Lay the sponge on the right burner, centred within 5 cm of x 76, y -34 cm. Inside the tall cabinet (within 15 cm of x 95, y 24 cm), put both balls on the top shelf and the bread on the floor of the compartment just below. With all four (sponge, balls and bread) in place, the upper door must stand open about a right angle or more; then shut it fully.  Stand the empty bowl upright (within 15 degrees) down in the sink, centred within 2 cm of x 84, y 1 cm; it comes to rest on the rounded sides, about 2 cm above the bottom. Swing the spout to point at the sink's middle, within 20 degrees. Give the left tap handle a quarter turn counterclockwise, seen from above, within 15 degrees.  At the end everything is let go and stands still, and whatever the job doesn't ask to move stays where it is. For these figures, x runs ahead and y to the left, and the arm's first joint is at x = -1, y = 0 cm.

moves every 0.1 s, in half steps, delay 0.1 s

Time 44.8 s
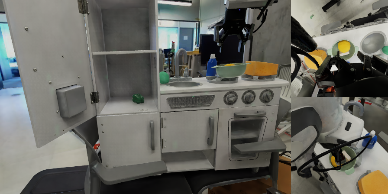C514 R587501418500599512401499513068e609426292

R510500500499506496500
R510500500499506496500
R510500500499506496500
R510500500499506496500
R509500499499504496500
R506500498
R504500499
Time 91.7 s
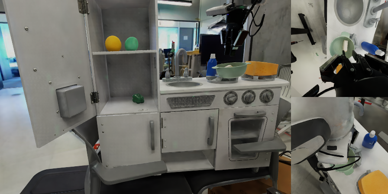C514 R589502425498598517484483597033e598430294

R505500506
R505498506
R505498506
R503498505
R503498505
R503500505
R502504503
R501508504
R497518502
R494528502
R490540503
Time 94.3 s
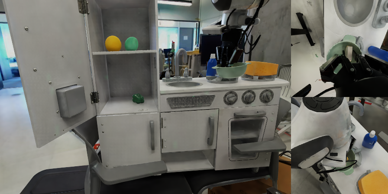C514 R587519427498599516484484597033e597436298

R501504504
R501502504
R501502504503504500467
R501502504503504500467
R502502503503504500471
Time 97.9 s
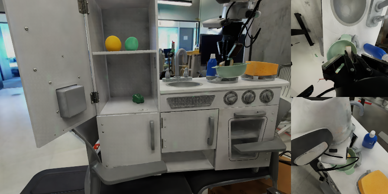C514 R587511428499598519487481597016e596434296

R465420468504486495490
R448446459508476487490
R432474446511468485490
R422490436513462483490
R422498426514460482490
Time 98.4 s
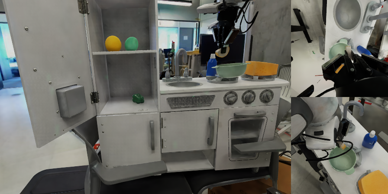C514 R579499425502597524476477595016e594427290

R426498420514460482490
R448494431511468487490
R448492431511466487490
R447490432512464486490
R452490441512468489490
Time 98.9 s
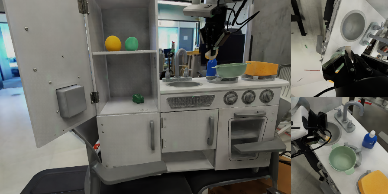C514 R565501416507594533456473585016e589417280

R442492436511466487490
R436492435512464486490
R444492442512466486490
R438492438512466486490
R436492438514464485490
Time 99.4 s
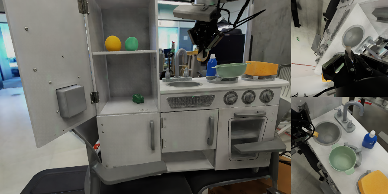C514 R553502407508590542438471573016e587412272

R443490445513470488490
R438494444513468488490
R433496445515468487490
R442496453513472488490
R436502455515470487490
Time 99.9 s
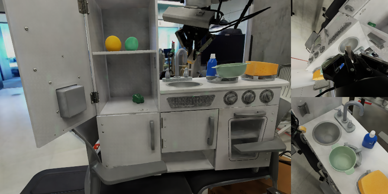C514 R541503398507585552422472556016e585409266

R429506460517468486490
R435506468515472487490
R430514471516474484490
R424520480517474483490
R426522489517476483490
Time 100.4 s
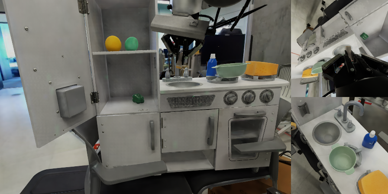C514 R528507391505580560411476538016e581409262

R420532496517476483490
R416538503519476482490
R414538510522476482490
R408540516523474481490
R404540520523474481490
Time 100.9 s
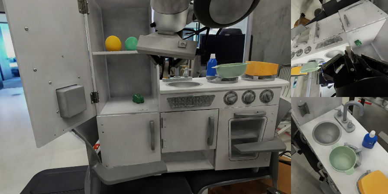C514 R516513387504574567404483523016e573412261

R405540522523474481490
R402542528525474480490
R403544533525472480490
R414538535522474482490
R425542549518480487490
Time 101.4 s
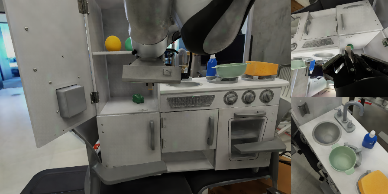C514 R502523386501565576400494507016e560422261

R432546563513486491490
R443550582509492496490
R454554597506494498490
R463544583
R467546585
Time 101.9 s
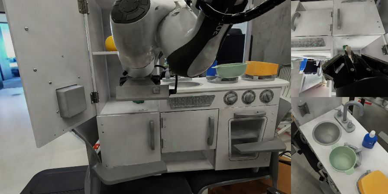C514 R494532395500559581400500500016e552436266

R468544582
R466536573
R469536569
R470534561
R472530554
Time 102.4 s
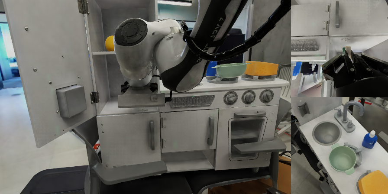C514 R492540406500559581400500499016e552447275

R475522545
R478518538
R481516531
R482514530
R483512524
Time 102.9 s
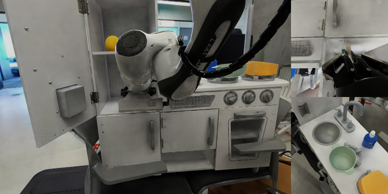C514 R491544412499559581400500498016e552454280

R486512525
R488512524
R489510523
R490508520
R490506520
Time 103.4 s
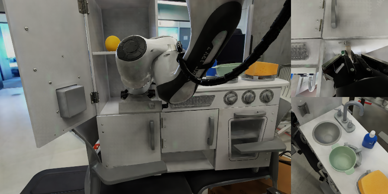C514 R490547413498559581400500498016e553457282

R490504517
R491502514
R491500514500500500521
R492500513500500500521
R492498513498500501520
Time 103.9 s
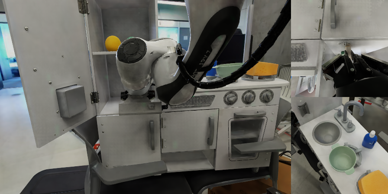C514 R490548414498558581400500497021e553459282

R492498513498500501511
R492498513
R491500511
R491500511
R491500511
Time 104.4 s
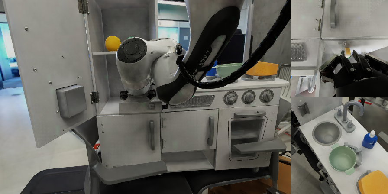C514 R490547415498558581400500498037e553459282

R491500511
R491500511
R493500510
R494500509
R496500508
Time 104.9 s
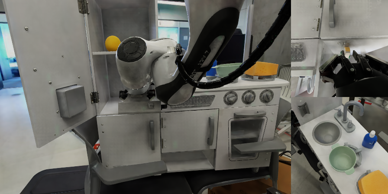C514 R489547415497559581400499497037e553459283

R496502505
R498502504
hold
hold
hold
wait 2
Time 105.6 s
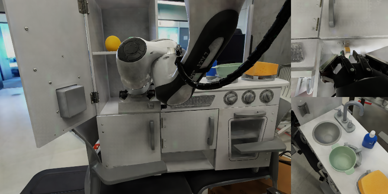C514 R489548416497559581400499497037e554460284

hold
R499496496
R499492491
R499484478
R500474466
R503460446
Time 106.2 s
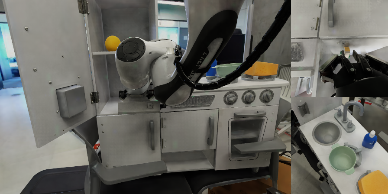C514 R489548416497559581400499497037e554460284

R509446430
R516426405
R520410384
R526400368
R532396356
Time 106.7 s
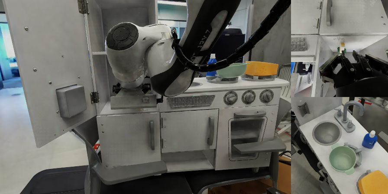C514 R484538406497557582400500496037e551449275

R539424386496504501500
R536426386494504499500
R530424385493500500500
R515412376493490500513
R501400371492482499513
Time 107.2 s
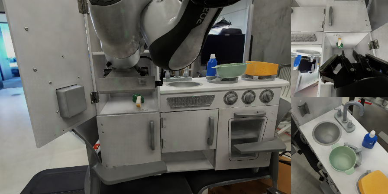C514 R483524390496558582400500495037e551433263

R493394370490476497519
R486394370488472497510
R480398369488470497518
R477402369486468498510
R476406370486470498519
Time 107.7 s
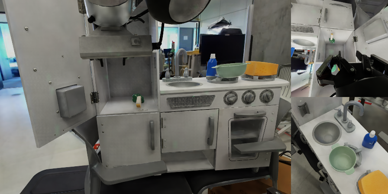C514 R473502370483560578403501478064e562416253

R474410371485470496510
R467416376485470496519
R460422383487470495510
R456440401490478497509
R454456419493488497500
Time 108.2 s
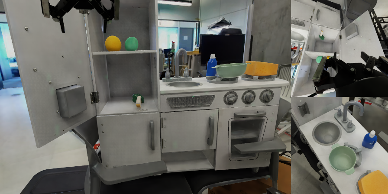C514 R461484351469565569409500459088e572407247

R452470433494496499500
R443474448
R431476456
R422478460
R440490474
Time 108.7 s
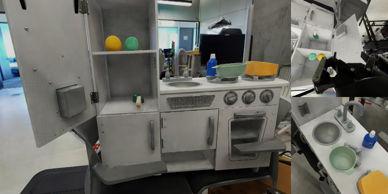C514 R451476340466567566411499455088e572406245

R435492478
R432490480
R426484479
R434488501
R444492525
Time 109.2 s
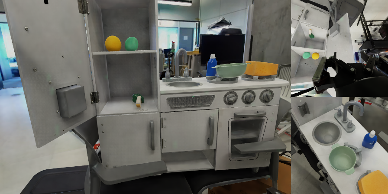C514 R437472334466567566411499455088e565411245

R463498531
R474502543
R482504543
R485504540
R487502529
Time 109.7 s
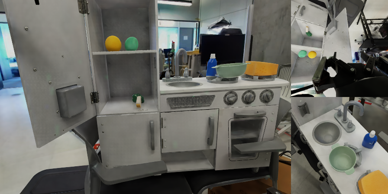C514 R431472340466567566411499455088e560416248

R488502524
R488502518
R490502517
R491502519
R495502513
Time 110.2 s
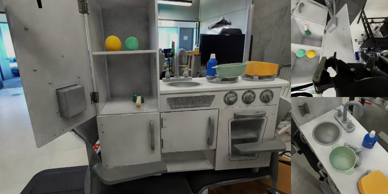C514 R429472345466567566411499455088e557419251

R494502512
R494502512
R496502508
R496502505
hold
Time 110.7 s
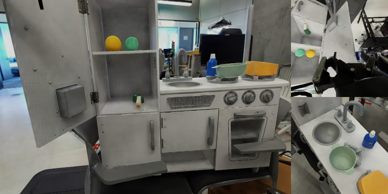C514 R429472347466567566411499455088e556421252

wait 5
R506500498
R512500499
R528500502
R546500502
R574500504
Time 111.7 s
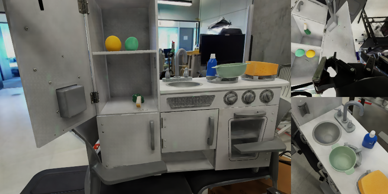C514 R429472348467567566410499456088e556421253

R596496500
R614494497
R626494491
R624494495
R629496494
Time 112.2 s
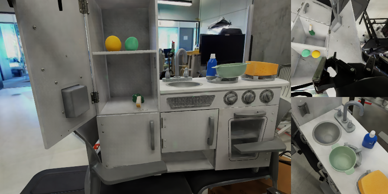C514 R440472349467567566410500456088e563414251

R627500485
R620500485
R625500492
R627500495
R620500495
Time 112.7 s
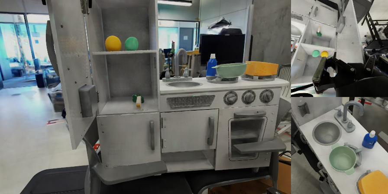C514 R457472349468567567410501455088e575406247

R620500505
R620500513
R611502514
R609504518500500503500
R604506519
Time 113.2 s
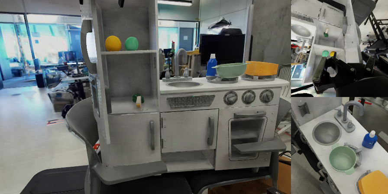C514 R475471355469567567409501458088e585401245

R595506516500498503500
R592506522
R590506526500498503500
R582506525
R577506531498500504500
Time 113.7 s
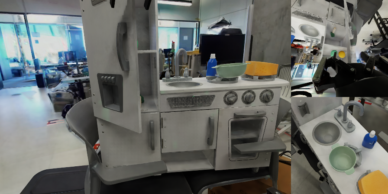C514 R491471364471567568409501460088e591399246

R574506535
R563506529498500504500
R561508537
R559508544498500504500
R544510535
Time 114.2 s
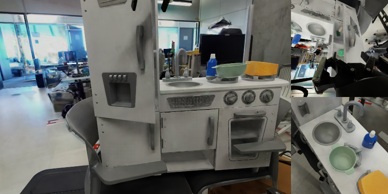C514 R503470374473567569408502462088e593399247

R540510545501500504500
R537510555501502504500
R535508566
R531506574
R522504572502502503500
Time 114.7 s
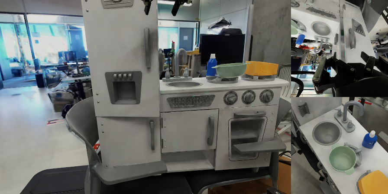C514 R511471384474568569407501464088e593400251

R513504569
R507502564
R503502559
R500500542
R500500537
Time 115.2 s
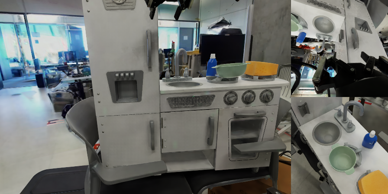C514 R515472396475568569406500466088e590403257

R499498533
R499498526
R500498524
R501500522
R501500522
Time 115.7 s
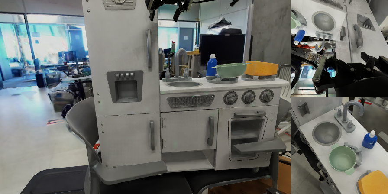C514 R515472401475568569406500465088e588405261

R501500522
R501500522
R500500517
R500500514
R501500509
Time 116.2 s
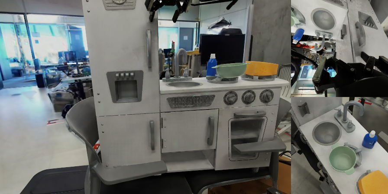C514 R515472404474567569406500465088e588406263

R502498506
R503498505
R505498506
R505498506
R505498506
R505498506
R505498506
R507498500
R510498493
R515498477
R521498460
R536500440500504503500
R550500422500506503500
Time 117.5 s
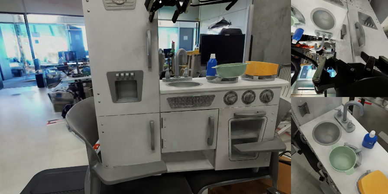C514 R515472404474568569407500464088e588407264

R573504420493518507500
R593508424488526511500
R585510437488526511500
R594516442484530512500
R596520446482534513500
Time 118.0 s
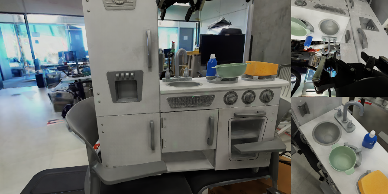C514 R524473398478569569404496473088e592402257

R585518451484530512500
R591518455484532512500
R595520457482534513500
R580518460484530512500
R584520469482532513491
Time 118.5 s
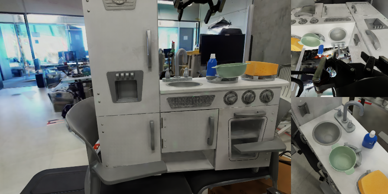C514 R541476394488575565401488495088e597400252

R589522473480536517491
R572520478483530514494
R577522484483534514492
R582524491482538516492
R565518491485530513495
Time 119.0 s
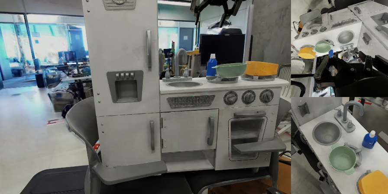C514 R553478394494580559402483513076e600399251

R572516500485534513492
R576518507482538513492
R561514506485532510492
R568518515484534512491
R574522518482540513492
